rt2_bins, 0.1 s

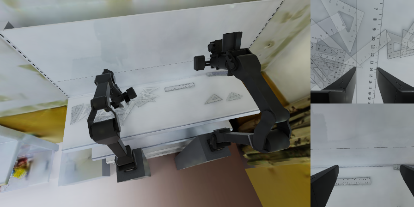R 362 -239 279, 77 -1 -63, -2 -100 0, 86. L 313 215 69, 1 -22 -98, 24 -95 21, 25. Camera -85 118 754, 47 -10 -87, -21 -98 0

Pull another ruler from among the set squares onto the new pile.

0 128 128 128 128 128 128 1 130 108 128 137 128 100 197
